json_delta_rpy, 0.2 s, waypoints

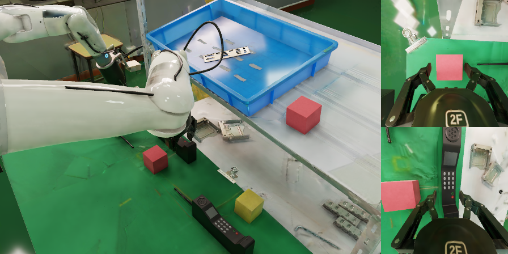R 515 -7 42, 23 24 -94, 97 -1 24, 64. L 518 334 33, 34 0 -94, 0 -100 0, 90. Camera 2 -675 817, 49 59 -64, 77 -64 -1

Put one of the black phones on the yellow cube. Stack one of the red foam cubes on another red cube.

{"right": {"position": {"x": -1.4, "y": 0.3, "z": -5.6}, "rotation": {"roll": -0.6, "pitch": -0.2, "yaw": 0.0}, "grip": 0.25}, "left": {"position": {"x": -0.6, "y": -1.0, "z": -5.8}, "grip": 0.52}}
